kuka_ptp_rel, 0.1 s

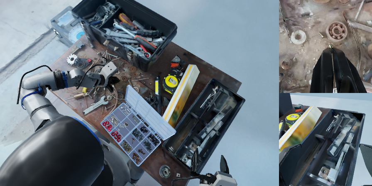R joints 5 -20 -56 -35 15 53 71, 228 -277 142, 89 36 -27, 36 -93 -4, 82. L joints -27 84 -43 -17 -91 27 13, 290 192 13, 61 -27 -75, -28 -95 11, 3. Camera 116 -68 680, 26 19 -95, 60 -80 0

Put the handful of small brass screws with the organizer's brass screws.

R: GRIP(81.8)
L: PTP_REL {A1 -0.77, A2 2.24, A3 0.52, A4 -1.97, A5 -1.22, A6 1.90, A7 -1.17}
L: GRIP(0.0)
